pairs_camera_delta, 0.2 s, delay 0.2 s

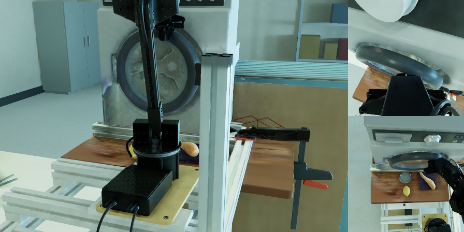R -24 -214 937, -3 58 82, 100 0 3, 3. Camera 392, 0 -96 -29

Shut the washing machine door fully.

position x=+1 y=-36 z=-49 rotation rx=+1.9 ry=+1.0 rz=+0.1 grip=+48
